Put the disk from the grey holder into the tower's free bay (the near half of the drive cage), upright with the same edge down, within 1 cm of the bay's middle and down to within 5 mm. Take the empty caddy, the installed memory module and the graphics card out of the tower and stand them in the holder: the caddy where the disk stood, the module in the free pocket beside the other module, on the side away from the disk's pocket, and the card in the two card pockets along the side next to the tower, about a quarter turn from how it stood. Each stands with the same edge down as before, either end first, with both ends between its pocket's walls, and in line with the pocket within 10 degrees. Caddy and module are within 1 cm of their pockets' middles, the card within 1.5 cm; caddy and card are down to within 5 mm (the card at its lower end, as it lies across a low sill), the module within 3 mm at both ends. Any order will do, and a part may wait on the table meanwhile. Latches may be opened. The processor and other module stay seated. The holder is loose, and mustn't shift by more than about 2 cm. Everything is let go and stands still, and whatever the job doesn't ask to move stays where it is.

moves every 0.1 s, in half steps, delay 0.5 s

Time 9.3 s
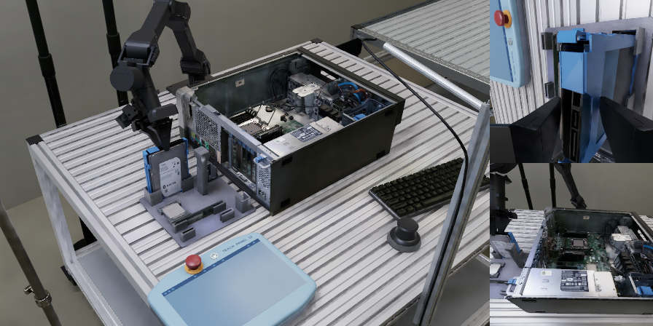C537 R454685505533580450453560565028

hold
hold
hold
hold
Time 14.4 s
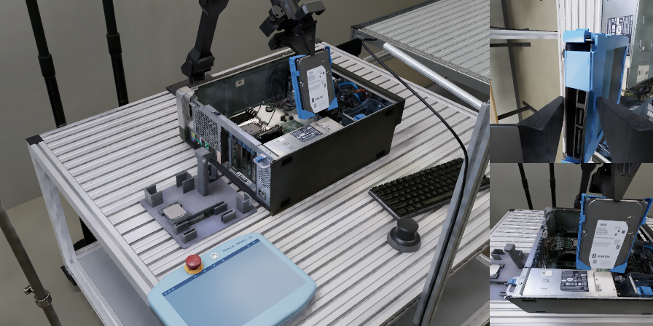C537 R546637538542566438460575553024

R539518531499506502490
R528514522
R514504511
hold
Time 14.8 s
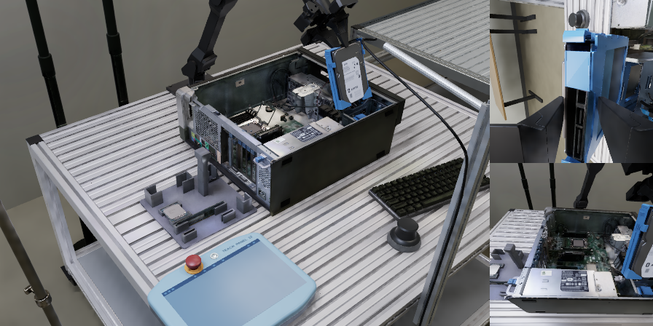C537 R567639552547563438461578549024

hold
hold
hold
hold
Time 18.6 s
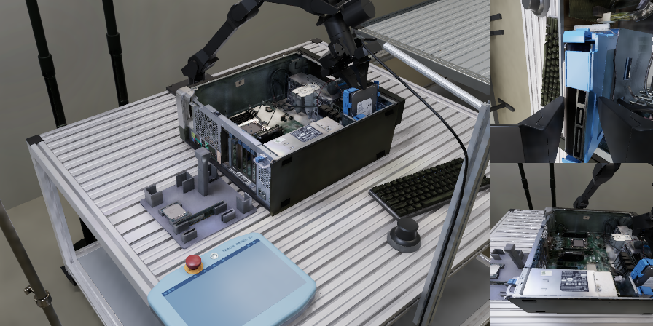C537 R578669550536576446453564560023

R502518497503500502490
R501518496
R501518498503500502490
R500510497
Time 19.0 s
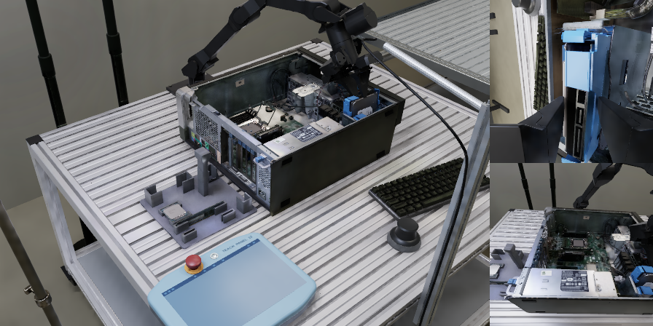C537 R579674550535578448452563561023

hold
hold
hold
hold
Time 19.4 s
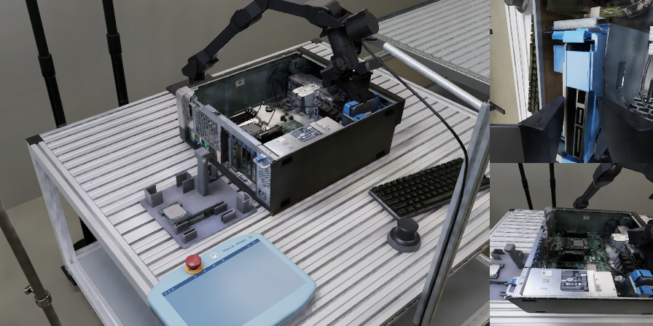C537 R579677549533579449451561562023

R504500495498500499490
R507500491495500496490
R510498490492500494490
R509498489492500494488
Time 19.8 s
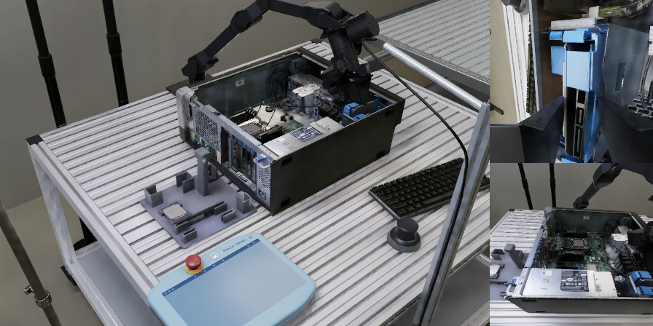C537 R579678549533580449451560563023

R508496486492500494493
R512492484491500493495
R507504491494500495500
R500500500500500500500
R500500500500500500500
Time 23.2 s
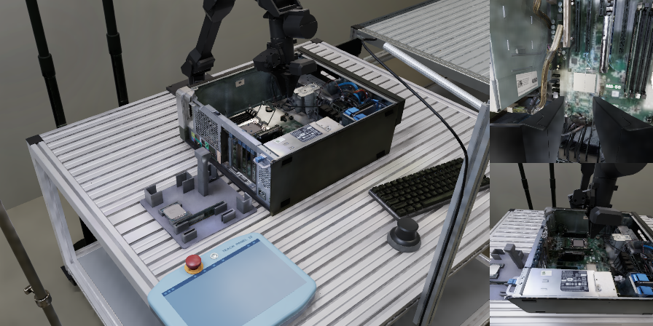C537 R523674551507598481439519577025

R484542505497500513500
R490520503499500507500
R497506500
hold
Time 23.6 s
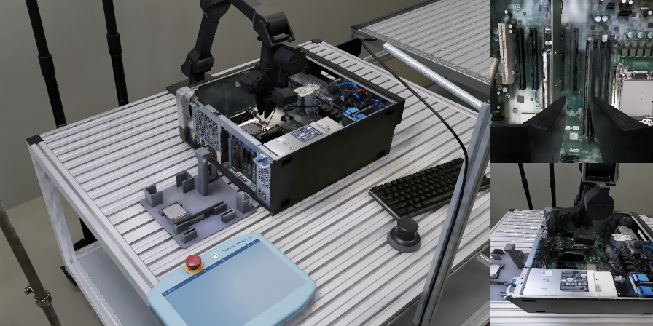C537 R512693553485598485438503579012

hold
hold
R500514500
R500528500
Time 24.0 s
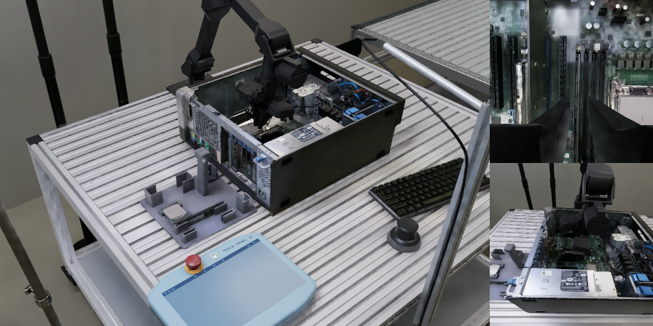C537 R510698553479597484439500579014

R500542500
R500546500
R500538500
R500528500
R500514500
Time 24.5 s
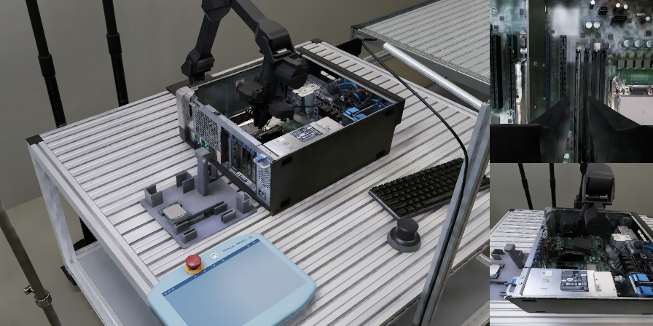C537 R510700553479597484439500579014

R500506500
hold
hold
R500500500500500500486
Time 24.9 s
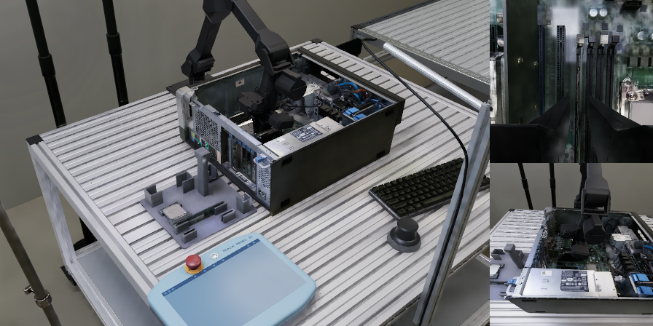C537 R510708553479597484438500579014

R500500500501500498486
hold
hold
hold
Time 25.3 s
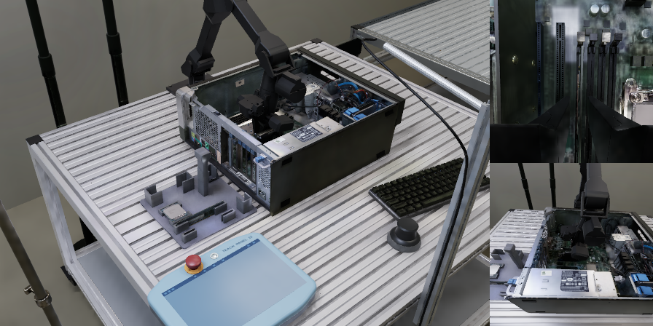C537 R510708553479597484438500579014

hold
hold
R499496502
R500492500
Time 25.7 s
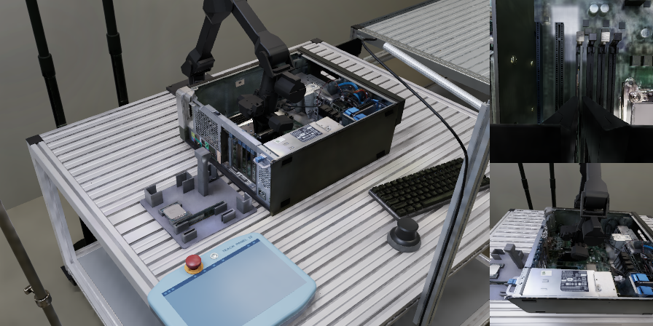C537 R510708553480597485439500579002

R500484500
R500480500
R501462498
R497452500
R500454500
R499466502
R500484500
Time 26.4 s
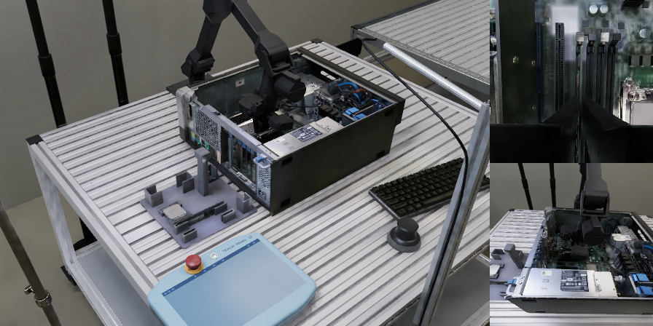C537 R511706553480597485439500579002

R497494500
hold
hold
R500480497497500498498
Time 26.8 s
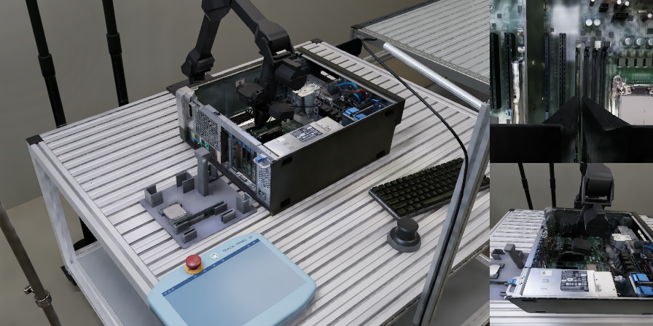C537 R511698553480597485439500579002

R502460494495502494498
R500424487491504488498
R497400488489504484498
R490382480485504481498
R485378473483504479498
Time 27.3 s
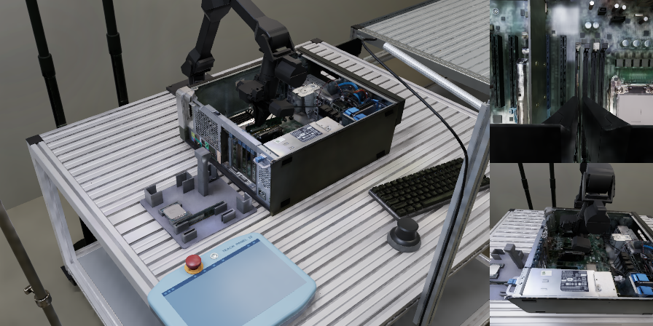C537 R510696553480597484439501579002

R482410432477504477498
R480444398473502476498
R472480377474502482498
R470498373473500486498
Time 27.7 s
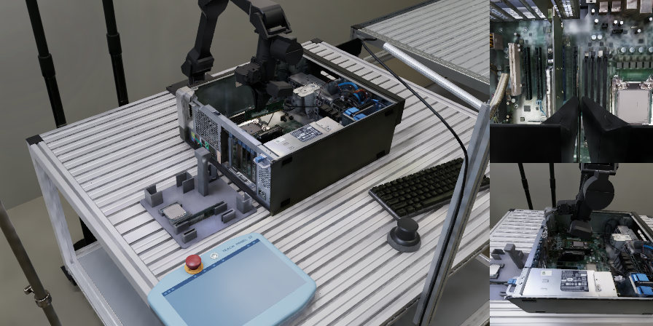C537 R510678550490597477441513580002

R459504374472500491498
R452502376472500493498
R441498381472502493498
R433494384471502495498
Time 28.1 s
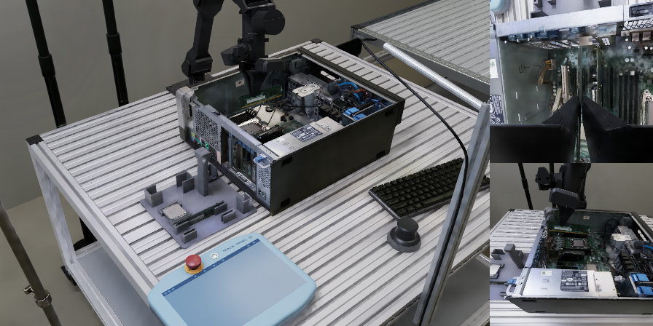C537 R506665532504592461447535577002

R425494391470500499498
R419494396470500502498
R417512402473500502498
R417526405477500500498
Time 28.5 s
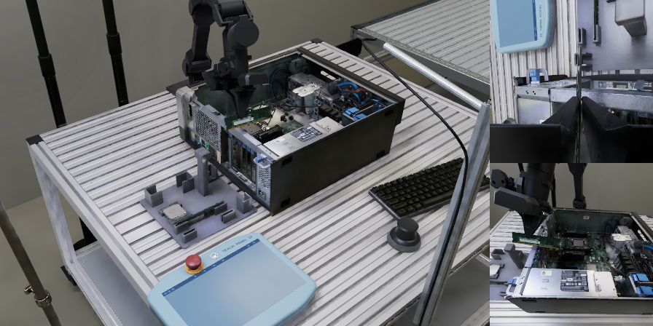C537 R496666507508583444449552569002

R439568422489496494498
R464598436499492492498
R492616461508492486498
R507622478514492485498
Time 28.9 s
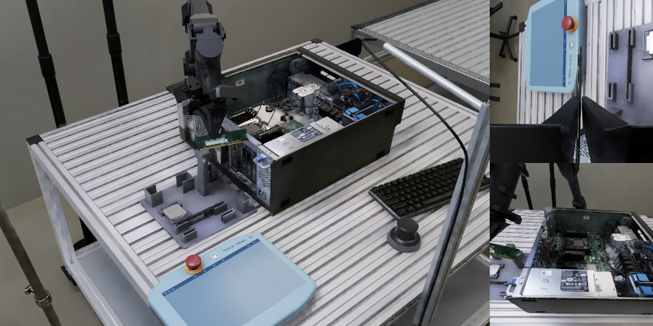C537 R480666486508570429450564558002

R513604490514492488498
R511586493511494489498
R507558498509496492498
R504540498505496494498
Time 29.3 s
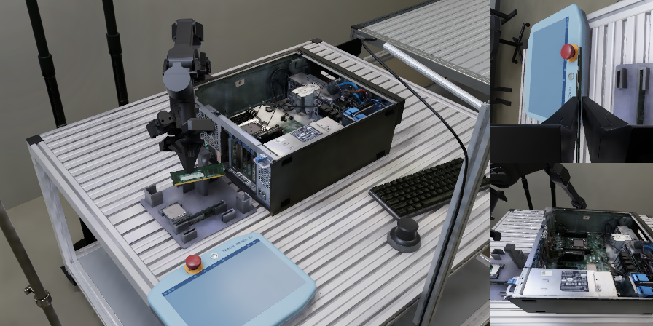C537 R471684473514568428452569555002

R500520500
R500508500
hold
hold
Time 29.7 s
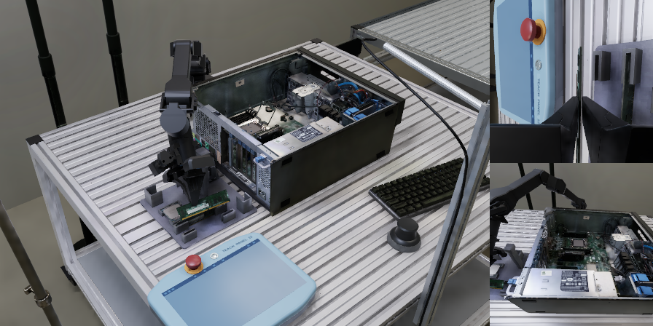C537 R474702472523572434455568558002

hold
R500514500501498496498
R501522498499496494498
R501524498
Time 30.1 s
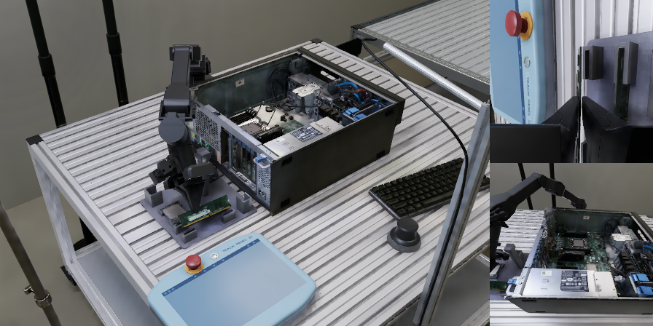C537 R474704472525572435456568558002

R501518498
R505510496
R504508495
R500508497
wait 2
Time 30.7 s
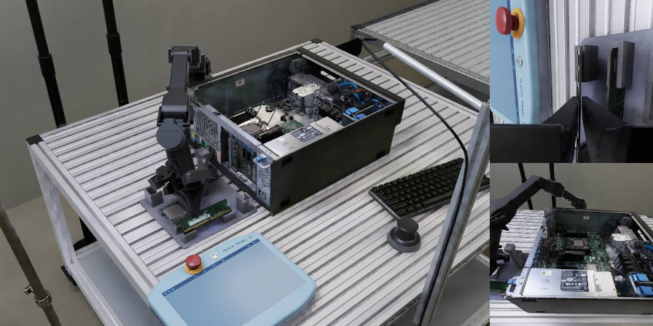C537 R474708472528571435456569558002

hold
hold
hold
hold
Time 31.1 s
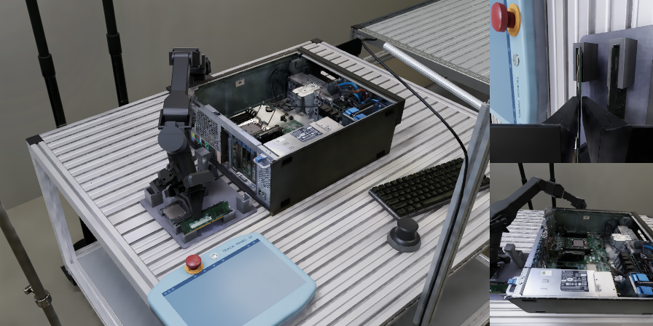C537 R475709471528571436456569557002

R501498498500500497514
R504494495498500499507
R504492495498500499511
R504496495
R505496494497500498509
R503496492
R506498492497500498500
R506496492496500495500
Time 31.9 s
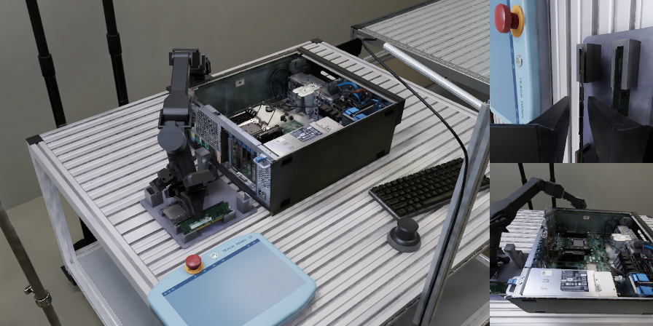C537 R475708470528570435456570557007

R505494494
R505492496497500498500
R500480503
R495470509
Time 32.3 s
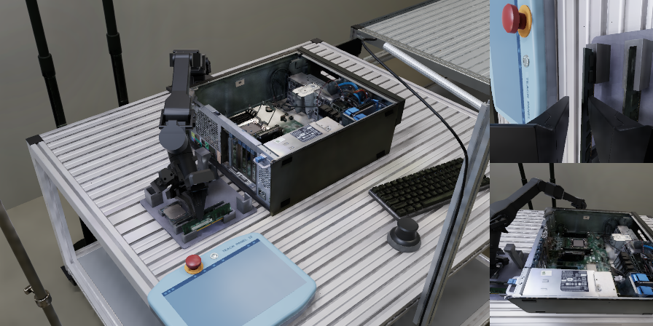C537 R476707469529569433457571555015

R491448521504500501510
R490432533506500502510
R491428541506500505511
R491430541506500505500
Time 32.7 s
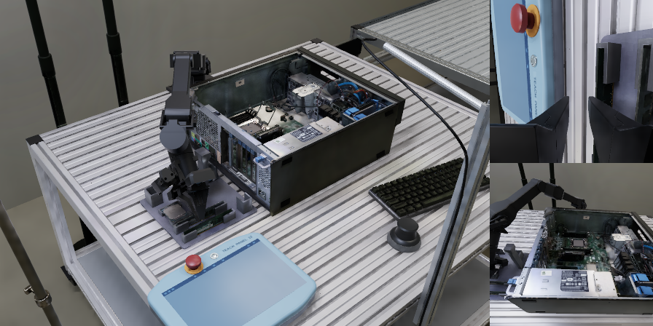C537 R477706468530567432459574554015

R494450534505500504507
R498466526503500502500
R497484513
R501496506
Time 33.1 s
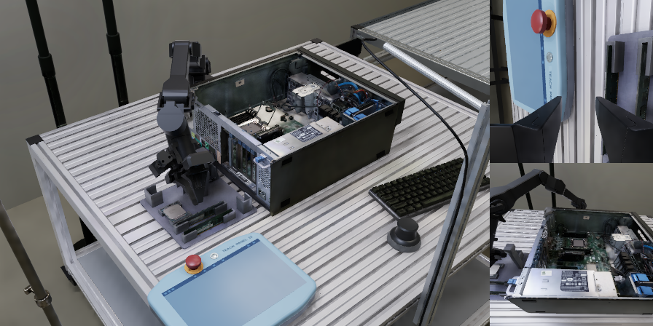C537 R476693473530569434458572555027

hold
hold
hold
hold
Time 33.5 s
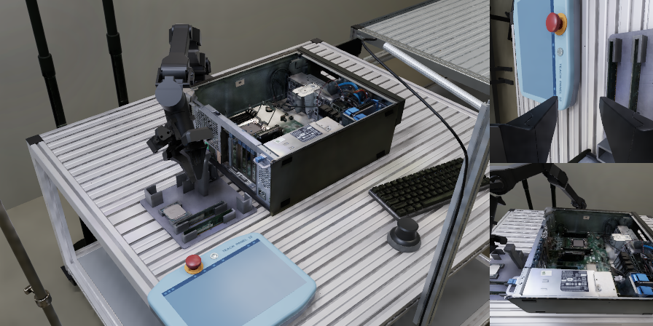C537 R475685478528571435456569557034

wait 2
R502482507499496504500
R502466514497494510500
R507436531492490519500
R514416544490486525500
R544436567506490522500
R569464584521498516500
R582496594529506512500
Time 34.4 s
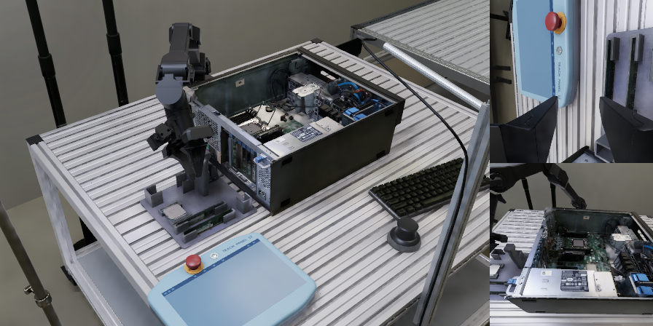C537 R475682480527572436453568556034

R580506595531508512500
R571508604532510515500
R564502610531512516500
R554498616526512522500
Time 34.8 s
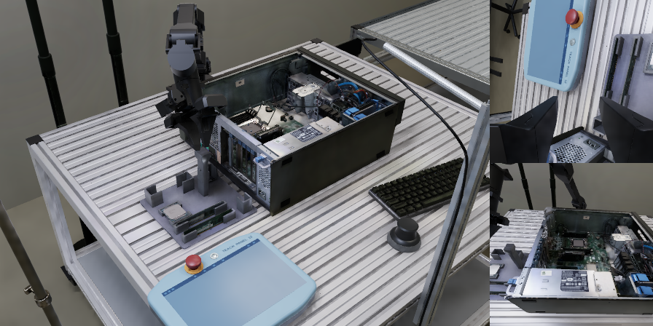C537 R483669492521577439440559554034

R547494618523510526500
R527530592521510534500
R511568564522512540500
R495584529517510536500
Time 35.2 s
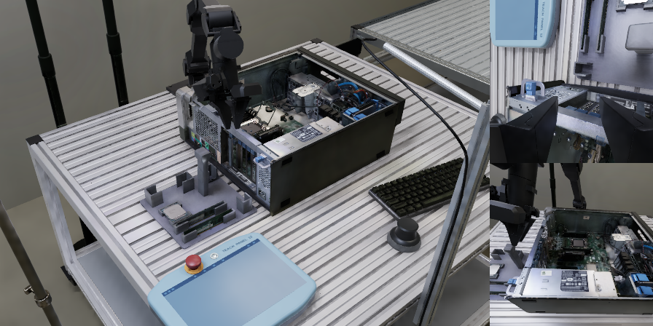C537 R498669513509589456439540568034

R493578509511506529500
R491556498505504519500
R494540501505502514500
R497520500502500507500
